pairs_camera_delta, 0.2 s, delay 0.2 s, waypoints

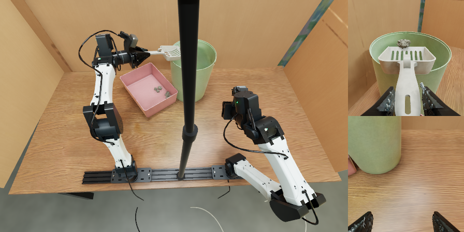R 243 -50 731, -2 -40 92, 100 -2 2, 50. L -127 -291 783, 88 -30 36, 46 74 -49, 21. Camera 909, 0 -52 -86

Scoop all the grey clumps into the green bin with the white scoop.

R: position x=+1 y=-1 z=+0 rotation rx=-0.2 ry=-0.3 rz=-0.5 grip=+1 | L: position x=+52 y=-21 z=+0 rotation rx=+0.9 ry=+0.4 rz=+1.6 grip=-21
